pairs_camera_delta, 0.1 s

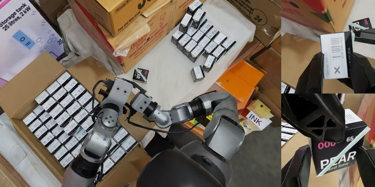R -65 -22 717, -80 -60 8, 60 -80 1, 44. L -71 -19 684, 10 -60 79, 89 41 20, 25. Camera 854, 0 -19 -98

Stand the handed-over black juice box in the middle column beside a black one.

R: position x=+0 y=+0 z=+0 grip=-8 | L: grip=-7
